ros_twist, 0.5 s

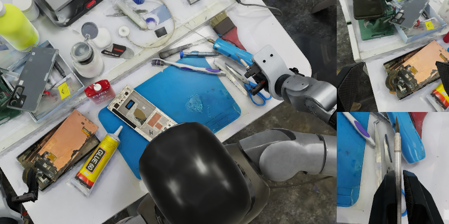R 146 -275 70, 59 5 -81, 10 -100 1, 7. L 233 285 174, 76 -28 -59, -34 -94 2, 82. Camera 36 41 1007, 15 -10 -98, -55 -83 0

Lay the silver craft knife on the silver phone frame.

right_twist: {linear: {x: 0.040, y: 0.118, z: 0.002}, angular: {x: 0.00, y: 0.00, z: 0.39}}
right_gripper: {position: 0.000}
left_twist: {linear: {x: 0.000, y: 0.000, z: 0.000}, angular: {x: 0.00, y: 0.00, z: 0.00}}
left_gripper: {position: 0.082}
